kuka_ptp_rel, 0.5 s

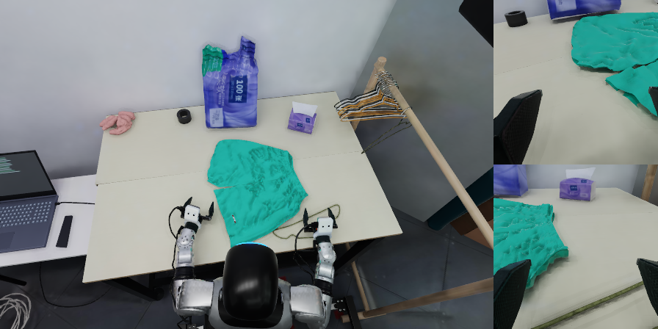R joints 4 -16 -15 -7 15 7 18, 342 -235 62, 99 8 -12, 8 -100 1, 82. L joints -3 17 9 -2 -10 8 -20, 358 210 52, 97 -18 -16, -18 -98 -4, 82. Camera -93 5 1058, 53 3 -85, 6 -100 0

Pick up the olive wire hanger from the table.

R: PTP_REL {A1 2.11, A2 1.67, A3 -1.64, A4 -19.70, A5 3.28, A6 28.25, A7 -13.45}
R: GRIP(33.9)
